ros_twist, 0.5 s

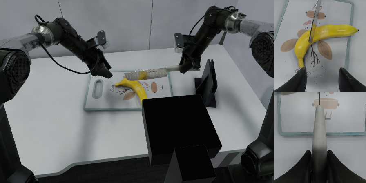R 388 -200 133, 3 32 -95, 100 -9 0, 18. L 383 82 152, 2 -57 -82, -100 -9 3, 40. Camera -164 37 659, 65 -7 -76, -11 -99 0

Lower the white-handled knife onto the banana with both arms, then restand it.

right_twist: {linear: {x: 0.001, y: 0.007, z: -0.010}, angular: {x: 0.00, y: -0.02, z: 0.11}}
right_gripper: {position: 0.000}
left_twist: {linear: {x: 0.010, y: -0.015, z: -0.029}, angular: {x: -0.03, y: 0.00, z: -0.07}}
left_gripper: {position: 0.040}
